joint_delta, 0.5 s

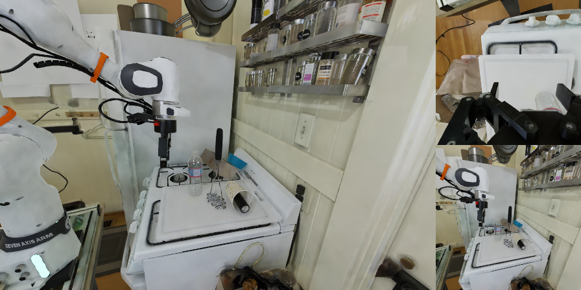R joints -3 -29 10 -151 -2 116 23, 351 19 242, -9 -13 -99, 28 95 -15, 87. Camera 260 -544 507, 45 84 -32, 89 -46 5

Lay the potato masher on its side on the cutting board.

R504440446452491673372500
